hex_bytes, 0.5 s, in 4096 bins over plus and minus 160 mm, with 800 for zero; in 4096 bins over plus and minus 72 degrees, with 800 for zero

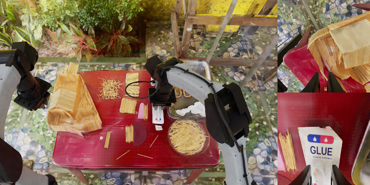R 82 817 392, -9 99 -10, 100 9 3, 25. L -330 675 332, -3 100 0, 44 1 90, 12. Camera 856, 0 87 49, 100 0 0

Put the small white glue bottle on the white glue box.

76351F67F84D91861EBC4800800800800800800E0B
